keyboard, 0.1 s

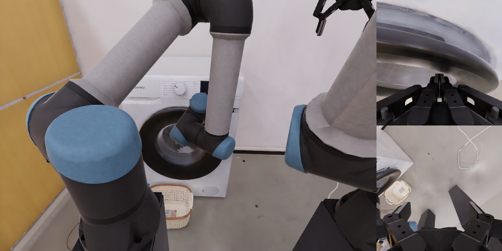R 392 50 530, 1 100 2, 71 1 -71, 85. L 52 492 777, 3 77 64, 100 1 -5, 1. Camera 1114, 0 52 85, 100 0 0

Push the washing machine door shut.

L> x1
